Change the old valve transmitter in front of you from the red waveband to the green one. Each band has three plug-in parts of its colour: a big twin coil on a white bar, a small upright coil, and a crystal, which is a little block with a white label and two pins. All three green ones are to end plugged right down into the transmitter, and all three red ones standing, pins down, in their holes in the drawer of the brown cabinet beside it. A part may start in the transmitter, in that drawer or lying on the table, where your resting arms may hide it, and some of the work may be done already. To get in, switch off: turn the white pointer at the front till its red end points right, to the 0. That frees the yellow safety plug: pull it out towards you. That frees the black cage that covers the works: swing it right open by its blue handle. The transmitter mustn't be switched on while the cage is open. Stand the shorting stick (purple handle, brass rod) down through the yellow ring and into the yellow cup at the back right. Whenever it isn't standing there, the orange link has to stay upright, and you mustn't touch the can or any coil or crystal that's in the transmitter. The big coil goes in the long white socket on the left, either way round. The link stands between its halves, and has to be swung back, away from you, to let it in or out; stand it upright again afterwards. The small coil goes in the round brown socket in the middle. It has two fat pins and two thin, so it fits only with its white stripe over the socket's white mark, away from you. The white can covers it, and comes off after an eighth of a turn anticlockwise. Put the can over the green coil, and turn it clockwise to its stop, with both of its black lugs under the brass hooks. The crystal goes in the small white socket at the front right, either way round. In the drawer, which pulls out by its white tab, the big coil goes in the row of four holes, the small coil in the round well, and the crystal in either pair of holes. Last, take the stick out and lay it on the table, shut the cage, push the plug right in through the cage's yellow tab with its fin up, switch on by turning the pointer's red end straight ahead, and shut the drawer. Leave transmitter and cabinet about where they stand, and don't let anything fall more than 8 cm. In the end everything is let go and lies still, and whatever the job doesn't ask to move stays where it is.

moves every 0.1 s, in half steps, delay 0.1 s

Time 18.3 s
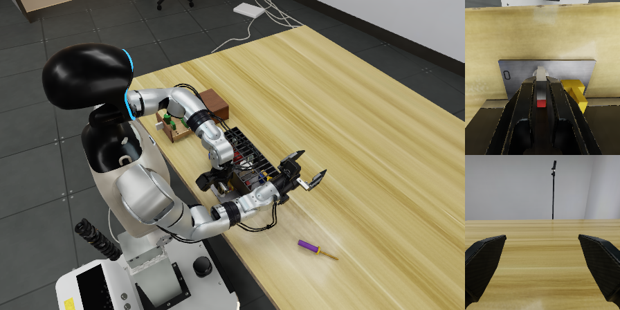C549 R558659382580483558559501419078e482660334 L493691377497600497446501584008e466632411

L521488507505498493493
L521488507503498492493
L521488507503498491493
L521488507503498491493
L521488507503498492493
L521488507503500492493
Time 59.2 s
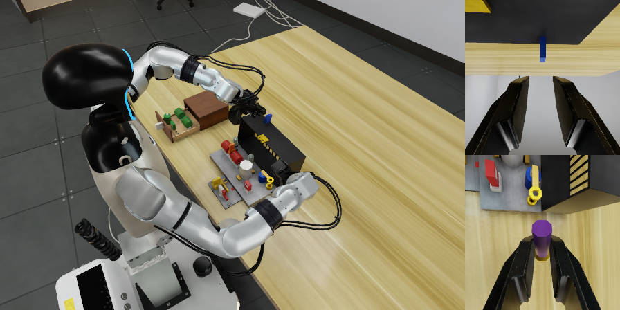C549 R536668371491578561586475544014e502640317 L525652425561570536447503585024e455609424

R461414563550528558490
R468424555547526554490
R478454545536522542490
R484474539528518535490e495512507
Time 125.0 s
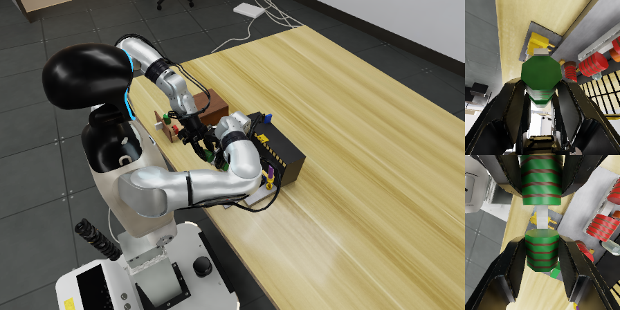C549 R493672387472596505556512582030e507622342 L484670394537585463556511582030e436607431

R501500498 L496488505500500500514
L487478512
L479464518
L473460518
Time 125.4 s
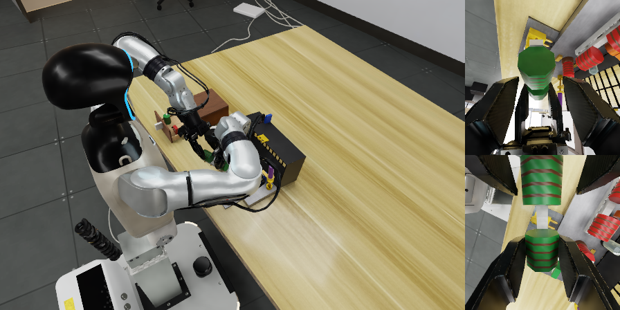C549 R492672387472596505557512582030e507622342 L484666396539585464557509582044e433605431

L473464516
L474470514
L480486508
L486496504
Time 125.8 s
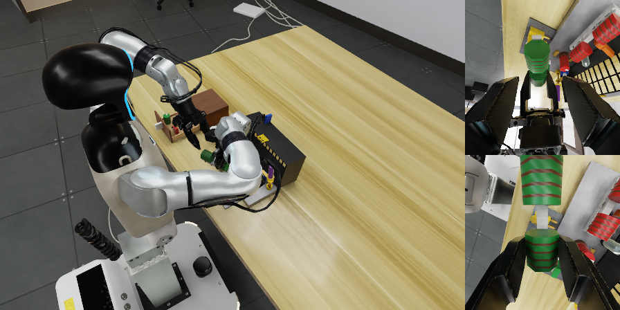C549 R493672387473596505557512581030e507622341 L481659398539585464557509582044e427602430

R498500482497496501490 L492504499
R496498463492494504490 L496504501
R496498452490492505490e508480471 L496504501
R491500448489490507490e508478471 L497504503
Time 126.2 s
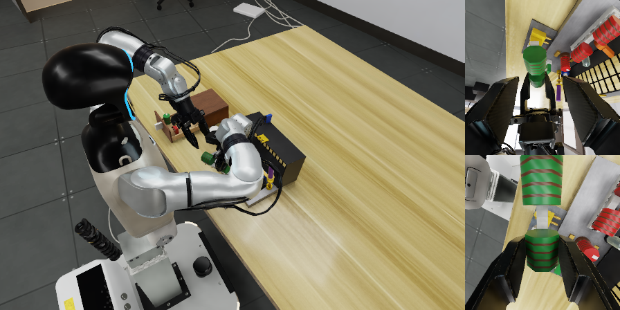C549 R494672382472596502555514582030e508620337 L480659398538585463557510581044e427602430

R496498425487496508490 L506516513499480504500
R504496402482502509490 L517526523501464504500
R542492415490532503490 L529540533499442508500
R569492441500556500490 L534546542501428511500
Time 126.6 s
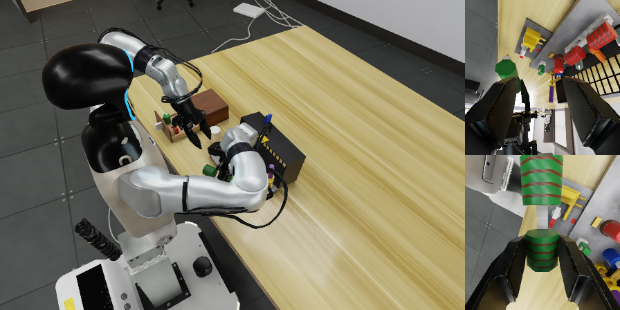C549 R497671368470595497558521578030e509617328 L483662400543585470544510589044e429604430

R585490474510568495490 L536550549502418511505
R585490493513566492490 L535548552504414514505
R569490503513554492490 L533544552506414515500
R556492503511544493490 L528542552505412517500
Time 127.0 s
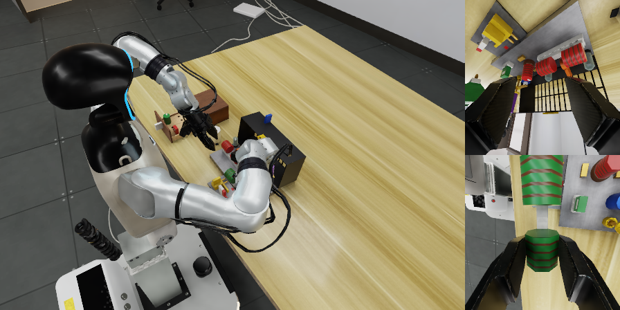C549 R511670365476596513584514552030e508617319 L491670407546588494498508600049e437607431

R532494500505524498490 L522536548505420517500e544536496
R515498501503512499490 L517530544505426517500e540536495
L514516534504444512500
L512508525504456508500
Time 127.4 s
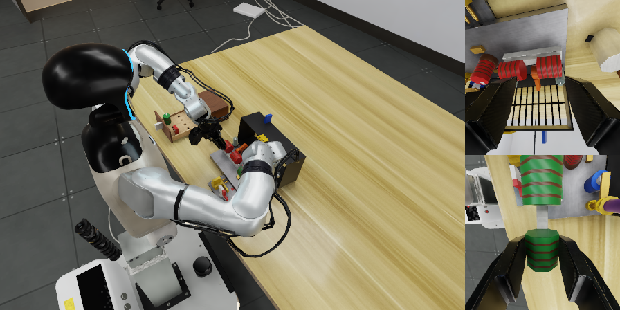C549 R515670365480596518589510544030e508617318 L495676414537592515457503590049e444612430

L502506518502474505500
L499504508501486504500
L496502505
L496502501
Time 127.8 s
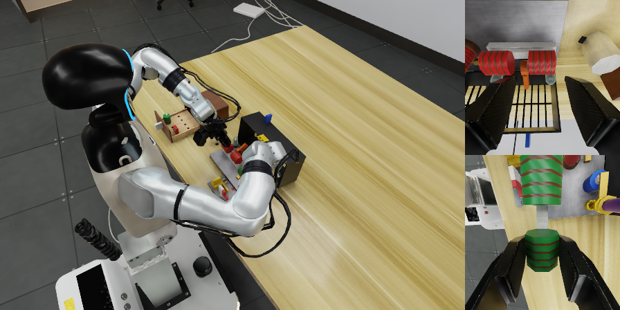C549 R515669365480596518589511543030e508617318 L496676416533592520447501585049e447613429

hold
hold
hold
hold
hold
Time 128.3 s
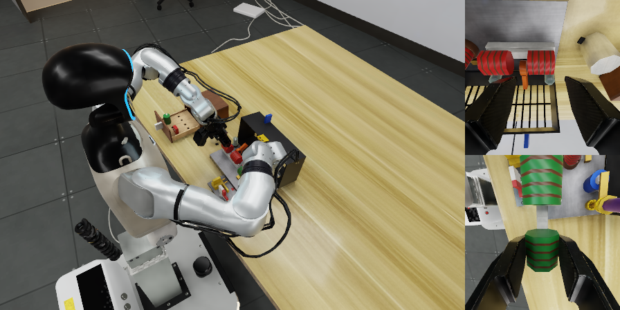C549 R515669365480596518590511543030e508617318 L496676416533592520447501584049e447614429

hold
L502518505500500500496
L506530508
L509536511
L509522511
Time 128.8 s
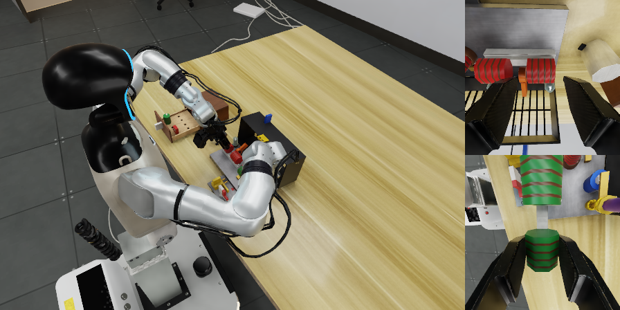C549 R515669365480596518590511543030e508617318 L496680416531593519446501584046e448615429

L509518510
L509516510
L509518510
L507516511
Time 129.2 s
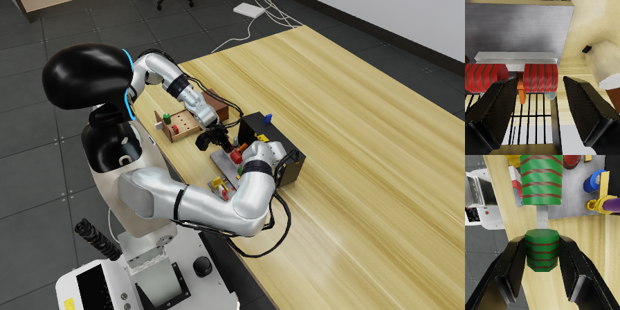C549 R515669365480596518590511543030e508617318 L497683417531593519446501584046e449618428

L507516509
L506516506
L506512506
L504506506503500499460
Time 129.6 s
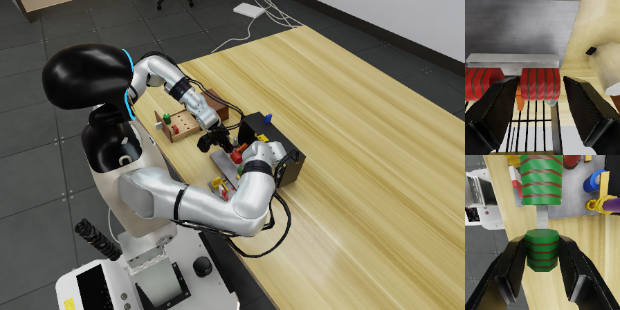C549 R515669365480596518590511543030e508617318 L498686418531593519446501584046e450619428

L502502505503500499460
L501502504502500501469
L501502504502502501470
L501502504502502501470
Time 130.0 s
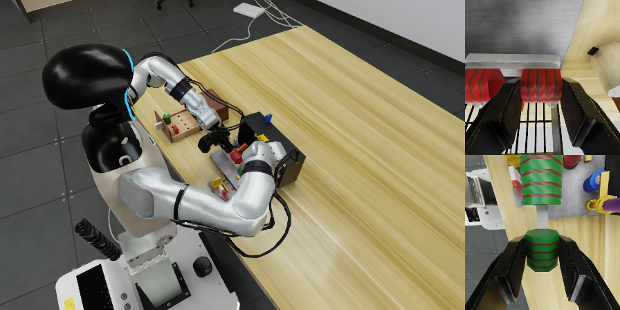C549 R515669365480596518590511543030e508617318 L498686418532593519446501584032e450619428

L501502504
L501502504
L499502504
L501502504
L499502504
L501502504
L501502504
L499502504
L499502504
L501502504
L501502504
L501502504
L499502504
L499494504
L497488501499500502490
L499480502
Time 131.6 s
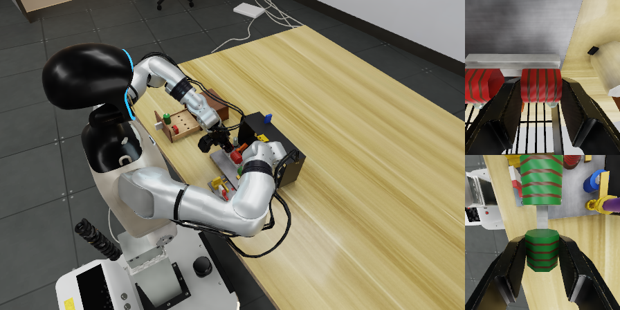C549 R515669365480596518590511543030e508617318 L498686418532593519447501584032e450619428

L501476503
L501466503
L502458501
L485450512498504495490
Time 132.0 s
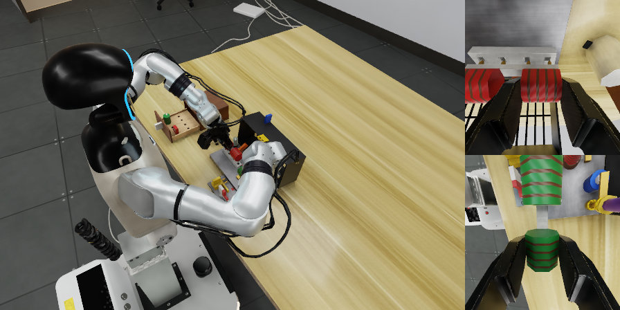C549 R515669365480596518590511543030e508617318 L498681418531593519446501584032e447615429

L464452524494510494490
L438450544493512491490
L425448550493516489490
L410462564496512492490
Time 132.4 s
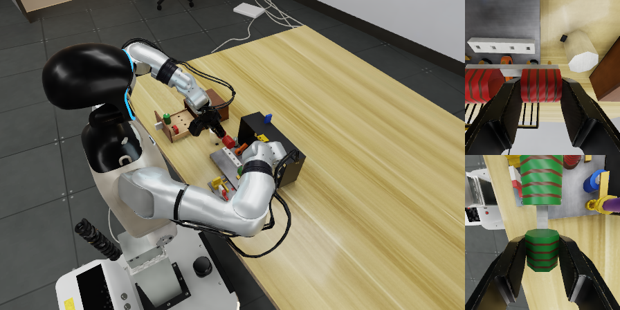C549 R515669365480596518590511543030e508617318 L488671427536592515447507585032e434610431

L403482566497510497490
L399502571499504502490
L398510575501500504490
L397520583502496507490
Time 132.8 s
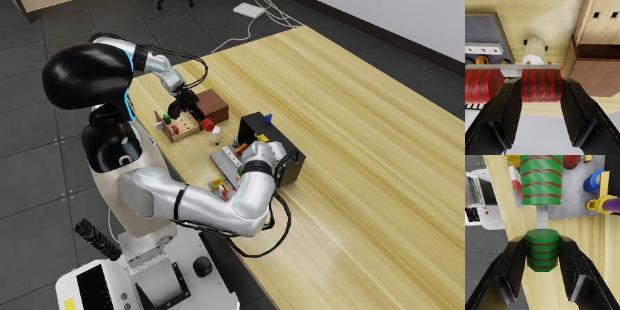C549 R515669365480596518590511543030e508617318 L471669439538592512449510585032e417606429

L399526590503492510490
L411534592505492510490
L422538591507494511490
L446538577509496511490
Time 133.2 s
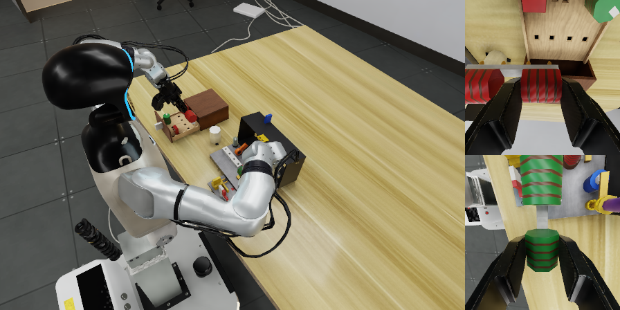C549 R515669365480596518590511543030e508617318 L457674453534593515445507583032e412607427

L465534564511498510490
L481532538506500506490
L486530523505500504490
L490520509
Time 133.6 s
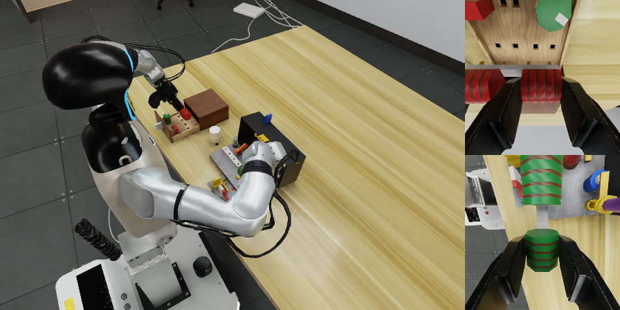C549 R515669365480596518590511543030e508617318 L453679460530594518444502583032e414608429

L491510507
L492504506
L490504505
L490504505
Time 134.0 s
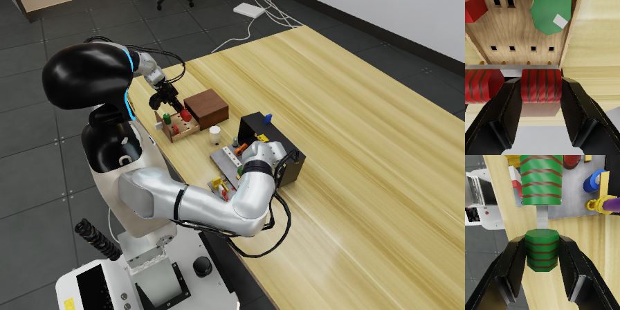C549 R515669365480596518590511543030e508617318 L453680460531593518445502583032e415609429

L490504505
L490504505
L490504505
L492502504
L496502501
L497500501
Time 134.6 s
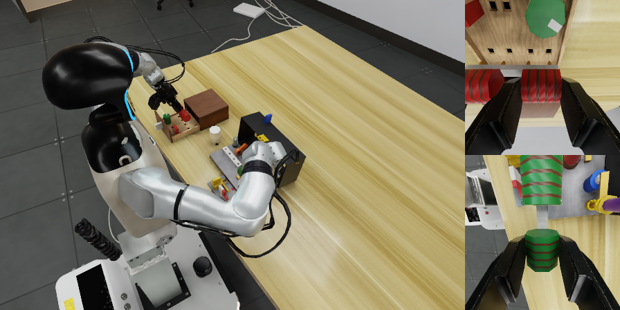C549 R515669365480596518590511543030e508617318 L452680461530594519444501583032e415609429

hold
L497508501
L497514501
L497518501
L499510502
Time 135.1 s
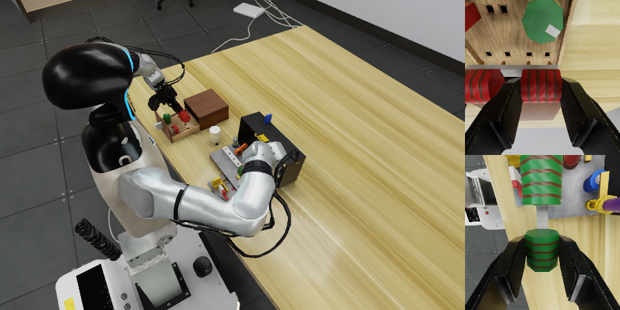C549 R515669365480596518590511543030e508617318 L452682461529594519445501583032e415610429

L499510502
L500512500
L501516498
L502510501
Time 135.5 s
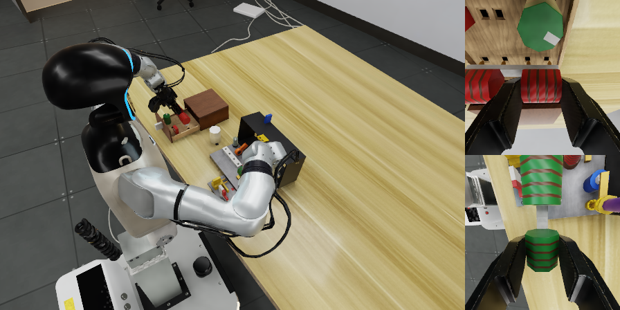C549 R515669365480596518590511543030e508617318 L452685461529594519445500584032e416610430

L502504501
hold
hold
hold
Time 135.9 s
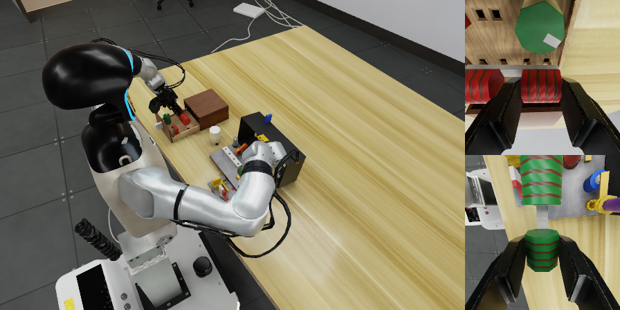C549 R515669365480596518590511543030e508617318 L452685461529594519445500584032e417611430

hold
L501500498
hold
hold
hold
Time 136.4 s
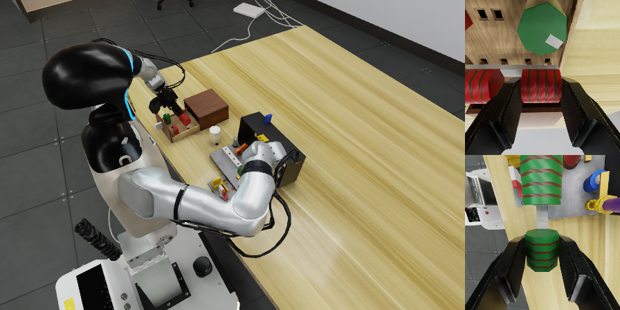C549 R515669365480596518590511543030e508617318 L452685461530594519445501583032e417611430

hold
L501506498500498500490
L501510498
L503514499
L503514499
L500510500
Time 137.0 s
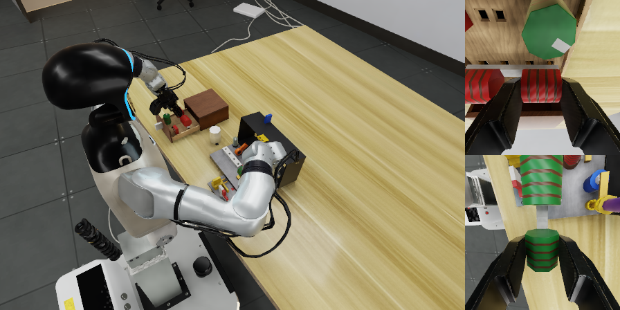C549 R515669365480596518590511543030e508617318 L453687461530593519444501583032e417611430

L497504501
L496502501
L496502501
hold
L496502501
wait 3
R495498532500496500490 L497506501
R490498564503492499490 L497512501
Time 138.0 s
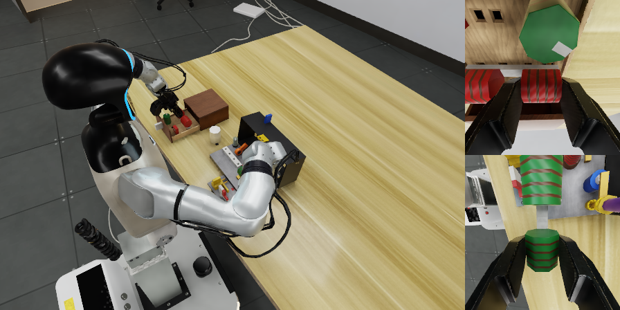C549 R514669366479596518589511543030e508617321 L453687461530593519444501583032e418612431

R489494606504492495490 L497510501499500502515
R492492622505494491490 L498504499500500500515
R493488637509494486490 L495490496500500500513
R497488637510498484490 L494474494
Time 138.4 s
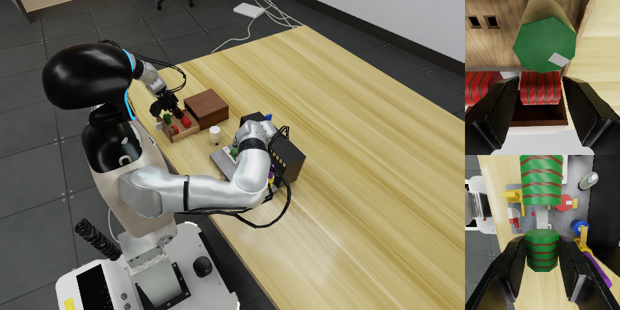C549 R509668388479596520586508551030e507619337 L452688461529594519444501583045e417612430

R482508619508496488490 L489452490
R470528600505496491490 L487438483
R477546555500498494490 L487442483
R490554524496498494490 L489452482
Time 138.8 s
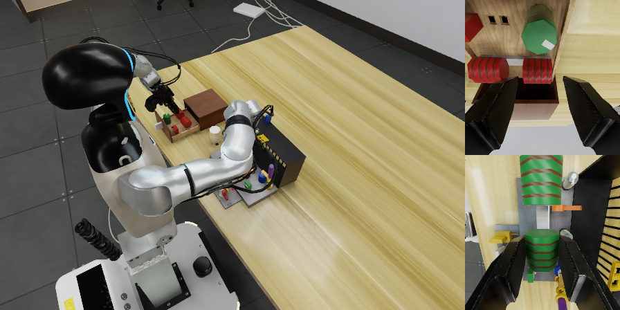C549 R502672407481595523584503555030e502621353 L448679460530593520442501581045e412608428

R506548502496500494490 L498474489
R504538501 L502486494
R508520501 L505496498
R504508501 L507496498
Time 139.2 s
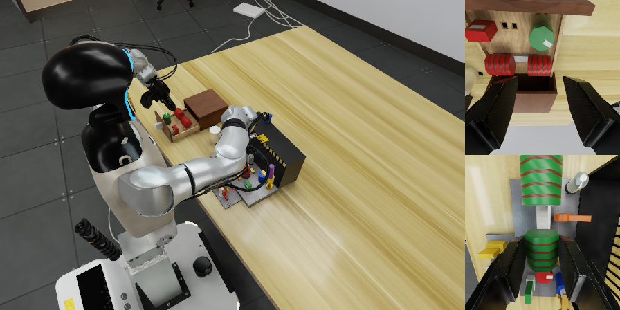C549 R503679407482596522584503554030e499625356 L447676458529594519442502582045e409607426

L506496500
L508496503
L508496503
L508496503
L508496503
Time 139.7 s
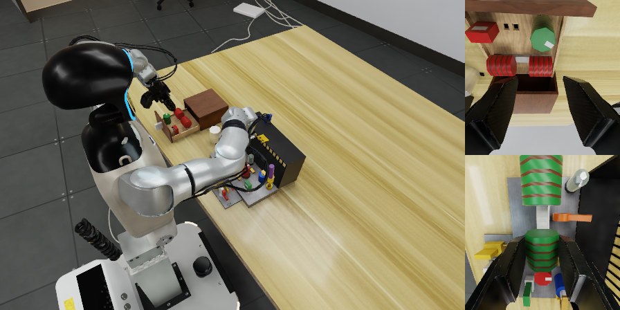C549 R503680407483596522584503554030e499625356 L447676458529594519443502582045e409606426

L508496503
L508496503
L506496502
L504498501
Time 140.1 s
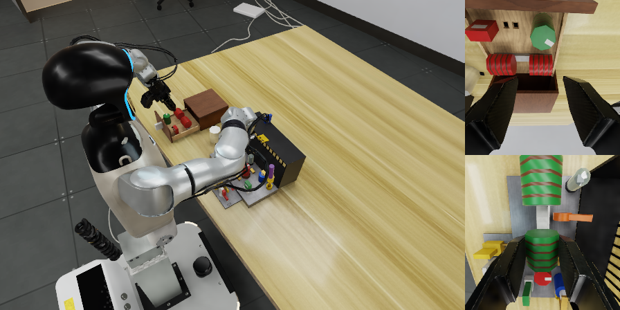C549 R503680407484596521584502554030e499625356 L448676458529594519443501582045e409606426

hold
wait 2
R501506498500502500490
R503512497
R502516494500504500490
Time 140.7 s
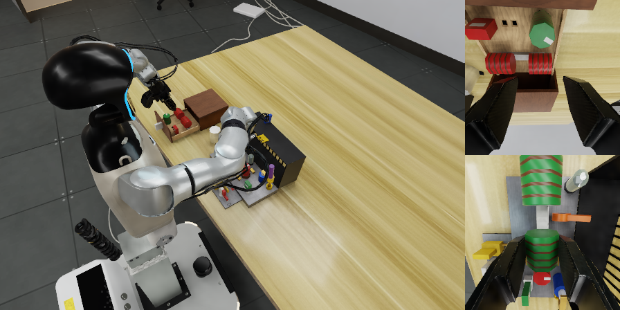C549 R503680407484596522584501554030e499625356 L448676458530594519443501582045e409606426

R502520494
R501520496
R501518496
R501514498
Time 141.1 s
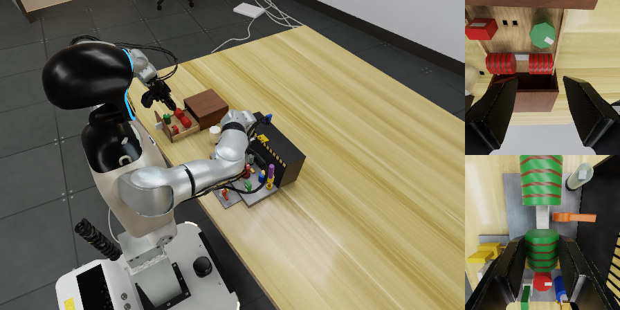C549 R503682407485596522584501554030e499627356 L448676458530594519444501583045e409606426

R501508496
R501506496
R501506496
R501504496
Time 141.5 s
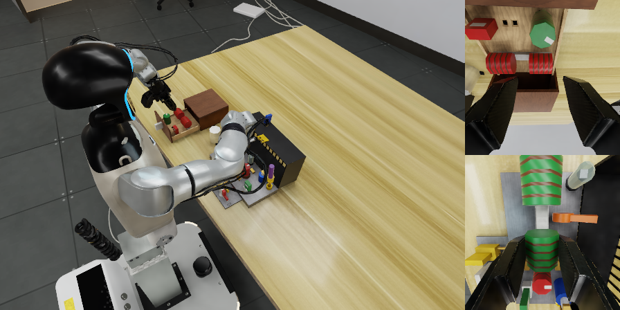C549 R503683407485596522584501554030e498627356 L448676458530594519444501583045e409606426

R501504496
R499504496
R499504496
R499504496
R501504496
R501504496
R501504496
R499504496
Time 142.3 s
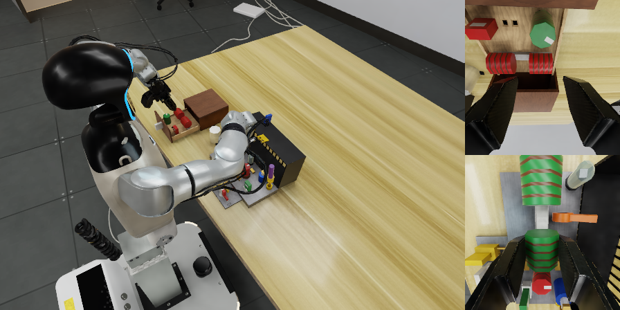C549 R504683407485596522584501554030e498627356 L448676458530594519444501583045e409606426

R499504496
R499508496
R500510494
R500512494
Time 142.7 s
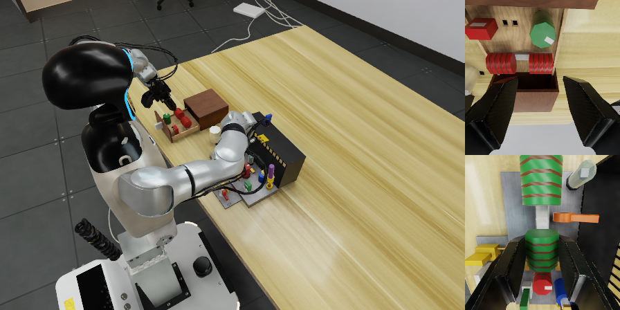C549 R503684407485596522585501553030e498627356 L448676458530594519444501583045e409606426

R501514496
R501514498
R501514498
R501510498
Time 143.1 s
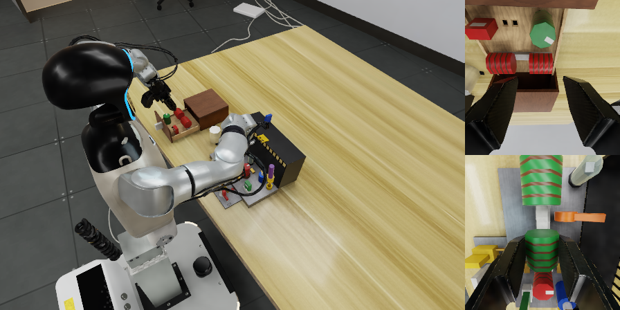C549 R503685406485596522585501553030e498628356 L448676458530594519444501583045e409606426

R501508498
R499506496
R499506496
R499504496
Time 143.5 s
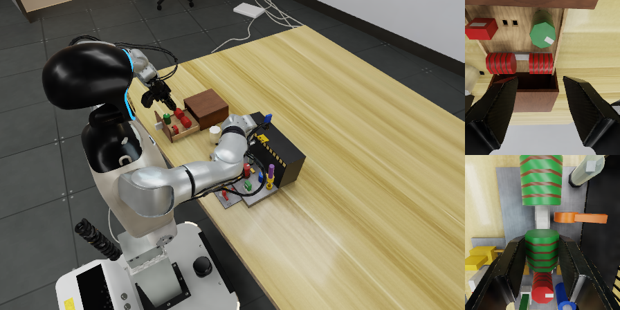C549 R504686406485596523584501554030e498629356 L448676458530594519444501583045e409606426

R499504496
R499504496
R499504496
R499504496
R499504496
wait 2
R501508498
R501514498
R503516499
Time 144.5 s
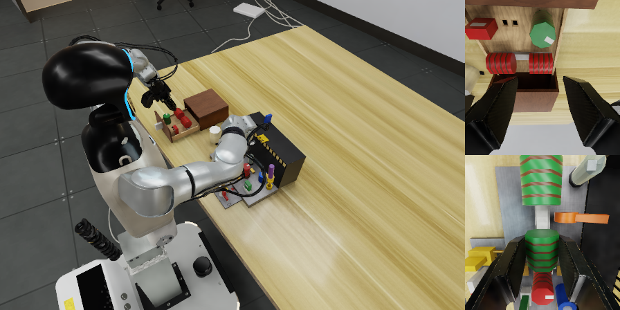C549 R503687406485596523585501553030e498629356 L448676458530594519444501583045e409606426

R503512499
R501508498
R501506498
R501506498
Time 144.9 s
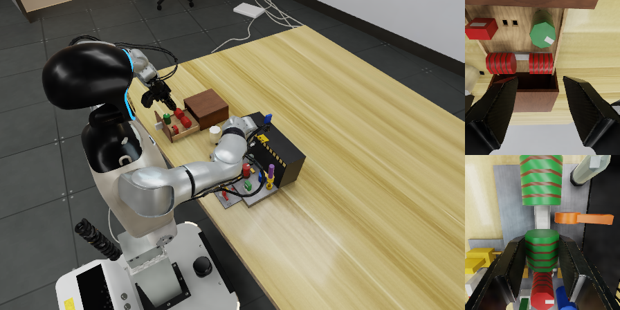C549 R504687406484596522585502553030e497630356 L448676458530594519444501583045e409606426

R501508498
R499508497
R501508498
R501508498
R501508498
R499508497
R501506498
R501506498
R501508498
R501504498
R498500499
R498502499498500499514
R500502500500500500514
R500502500499500502513
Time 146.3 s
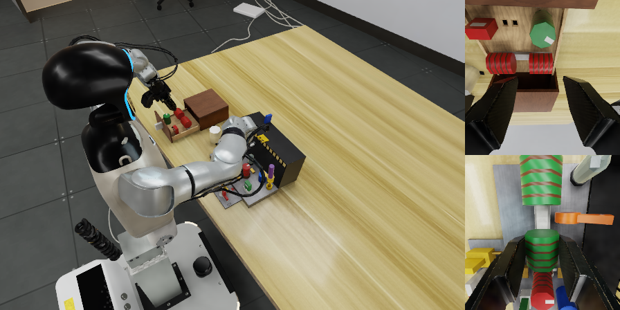C549 R504688406485596522585501553041e497630357 L448676458530594519444501583045e409606426

hold
hold
hold
hold
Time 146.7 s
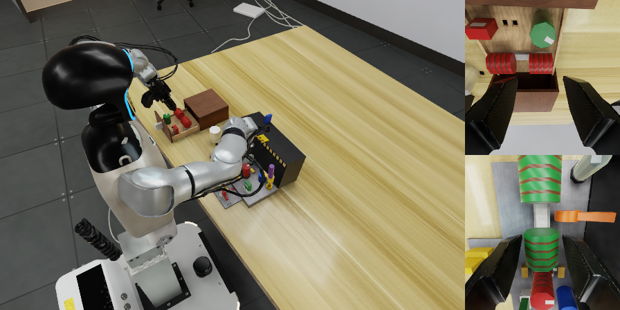C549 R504688406484596522585502553043e497629356 L448676458530594519444501583045e409606426

R501484498
R504472495
R505454491 L531494490499502497500
R501446492 L562490479497504497500
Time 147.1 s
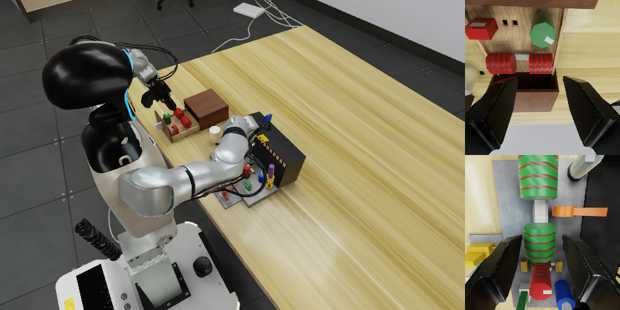C549 R505684405485596521585501553043e499627355 L449675458530593520444500583045e411607427

R501448492 L599484460496506494500
R498454493 L617482450496506494500
R503462473501498504500 L628484436495506496500
R506468451500496506500 L628488430494504498500
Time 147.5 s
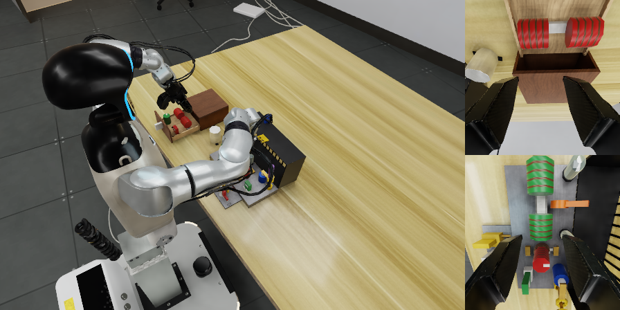C549 R506676403484596521584502554043e503623350 L469673450533593517450502587045e420608430

R512470422500494506500 L622496424496500501500
R510472404500492506500 L618500422496498501500
R513476390501494504500 L614500417495494502493
R511478389503496503500 L610496413497492503493
